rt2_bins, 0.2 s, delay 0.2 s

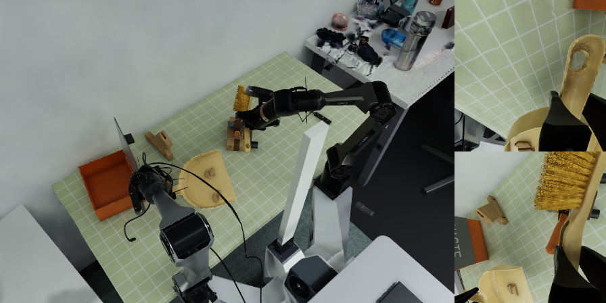R 256 -121 235, 54 9 -84, -49 -78 -40, 22. L 261 194 140, 19 -34 -92, 90 -32 30, 28. Camera -321 443 1147, 47 -39 -79, -64 -77 0

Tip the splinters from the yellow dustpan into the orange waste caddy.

0 127 120 124 129 130 121 228 129 119 144 118 117 126 213
